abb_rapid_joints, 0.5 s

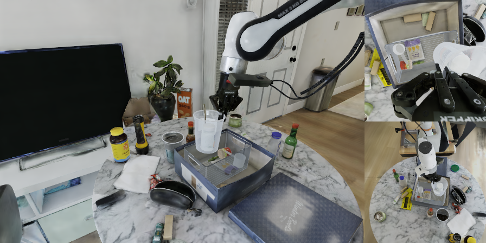R joints -40 21 44 -112 -8 132 28, 622 39 267, 4 16 -99, 38 91 16, 9. Camera 252 595 587, 65 -61 -45, -69 -72 -2
MoveAbsJ [-40.3,21.2,44.1,-111.9,-7.9,131.6,28.3], vmax, fine, tool0;
g_MoveTo 9.2;

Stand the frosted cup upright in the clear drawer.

MoveAbsJ [-36.4,28.7,39.1,-113.9,-15.1,140.7,31.4], vmax, fine, tool0;
g_MoveTo 0.0;
